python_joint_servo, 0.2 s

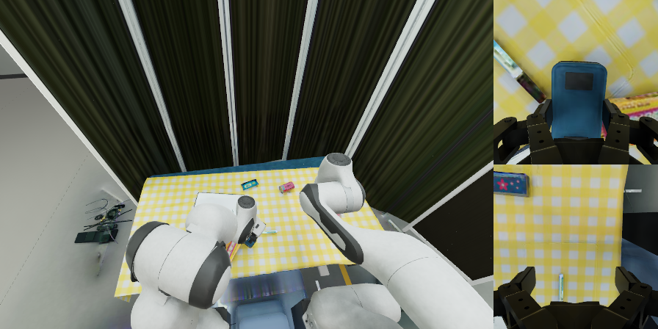R joints 0 -39 1 -152 -1 113 46, 337 -246 301, 0 -2 -100, -100 -1 0, 85. L joints -29 3 0 -155 1 156 56, 348 53 64, -3 2 -100, -75 65 4, 50. Camera -47 64 1071, 66 -4 -75, -8 -100 -2
right.servo_j([0.006, -0.689, 0.018, -2.659, -0.013, 1.970, 0.798])
right.gripper.move(0.085)
left.servo_j([-0.504, 0.045, -0.005, -2.702, 0.012, 2.714, 0.974])
left.gripper.move(0.050)

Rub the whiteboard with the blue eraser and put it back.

left.servo_j([-0.512, 0.060, -0.015, -2.719, 0.007, 2.778, 0.976])
left.gripper.move(0.012)
